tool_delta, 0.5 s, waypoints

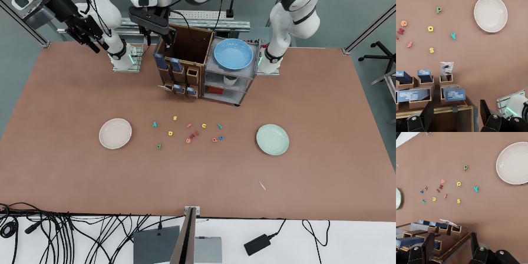R -365 455 489, 39 89 -21, -88 43 21, 56. L -165 494 544, -23 97 -6, -95 -21 24, 68. Camera 930, 1 95 32, 100 -1 0

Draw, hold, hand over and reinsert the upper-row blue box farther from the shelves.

R502502503498499500501 L508502513505500495499
